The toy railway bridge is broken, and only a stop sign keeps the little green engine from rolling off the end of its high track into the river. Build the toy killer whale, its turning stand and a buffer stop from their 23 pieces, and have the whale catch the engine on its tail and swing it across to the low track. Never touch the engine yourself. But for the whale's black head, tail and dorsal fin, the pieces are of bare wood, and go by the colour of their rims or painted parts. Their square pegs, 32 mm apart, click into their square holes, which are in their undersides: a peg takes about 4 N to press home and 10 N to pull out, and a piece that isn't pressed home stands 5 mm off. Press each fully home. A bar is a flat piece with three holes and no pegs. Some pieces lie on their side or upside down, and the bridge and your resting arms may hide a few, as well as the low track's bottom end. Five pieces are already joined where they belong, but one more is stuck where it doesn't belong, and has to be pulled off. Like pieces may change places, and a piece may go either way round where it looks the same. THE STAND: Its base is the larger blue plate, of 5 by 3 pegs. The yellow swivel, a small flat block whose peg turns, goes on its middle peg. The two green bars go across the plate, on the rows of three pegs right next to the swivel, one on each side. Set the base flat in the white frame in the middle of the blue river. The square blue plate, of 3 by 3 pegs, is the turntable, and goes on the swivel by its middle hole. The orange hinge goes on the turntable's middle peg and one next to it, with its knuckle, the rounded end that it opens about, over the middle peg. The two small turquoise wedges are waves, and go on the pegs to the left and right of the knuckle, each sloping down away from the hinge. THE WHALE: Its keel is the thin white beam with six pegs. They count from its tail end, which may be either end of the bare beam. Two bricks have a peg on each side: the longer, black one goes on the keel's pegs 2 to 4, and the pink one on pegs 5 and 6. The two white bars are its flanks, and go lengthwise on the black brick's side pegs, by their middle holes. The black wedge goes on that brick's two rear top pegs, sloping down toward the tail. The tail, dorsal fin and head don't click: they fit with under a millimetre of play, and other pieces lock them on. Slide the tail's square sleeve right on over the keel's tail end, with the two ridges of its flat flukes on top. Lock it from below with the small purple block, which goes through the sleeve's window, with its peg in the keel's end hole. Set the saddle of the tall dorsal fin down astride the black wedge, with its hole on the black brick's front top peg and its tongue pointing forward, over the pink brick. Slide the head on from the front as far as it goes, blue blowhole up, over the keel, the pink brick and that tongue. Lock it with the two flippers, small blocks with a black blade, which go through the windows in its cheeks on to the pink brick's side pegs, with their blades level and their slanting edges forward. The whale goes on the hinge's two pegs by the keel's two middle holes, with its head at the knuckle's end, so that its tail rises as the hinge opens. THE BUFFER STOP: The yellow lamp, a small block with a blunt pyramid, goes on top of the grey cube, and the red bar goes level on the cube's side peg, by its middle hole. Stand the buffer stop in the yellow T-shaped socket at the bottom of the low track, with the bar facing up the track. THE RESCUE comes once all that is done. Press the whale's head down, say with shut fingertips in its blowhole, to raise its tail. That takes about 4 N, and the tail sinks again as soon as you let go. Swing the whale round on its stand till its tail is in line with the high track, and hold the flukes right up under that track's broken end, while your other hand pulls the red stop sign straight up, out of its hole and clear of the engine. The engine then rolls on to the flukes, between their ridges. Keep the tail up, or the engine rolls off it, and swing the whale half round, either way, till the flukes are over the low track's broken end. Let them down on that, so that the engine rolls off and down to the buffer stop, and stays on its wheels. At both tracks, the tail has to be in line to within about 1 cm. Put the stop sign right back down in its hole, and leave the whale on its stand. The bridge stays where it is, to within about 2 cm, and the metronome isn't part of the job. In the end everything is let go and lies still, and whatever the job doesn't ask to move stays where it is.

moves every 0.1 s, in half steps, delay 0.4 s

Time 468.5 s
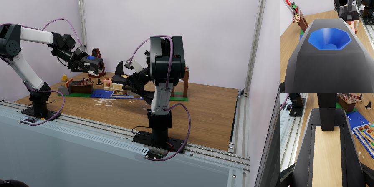C521 R483586500426554540545496589063 L436575534588544482471521407063

R404448552527478524490 L493510470475502500490
R417454553519488524490 L491508472476502499490
R431466545512494522490 L493504476482502499490
R458478529504498518490 L494498483487502499490
R475482514503500514490 L497498492494502500490
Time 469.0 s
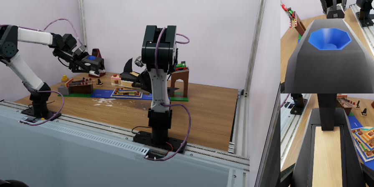C521 R490583506421549536536489593063 L438574531588542479467523408063

R487482504504500510490
R489486500503500508490
R490490496504498507490
R489490494504498507490 L501500504
R490490493504496507490 L501500504
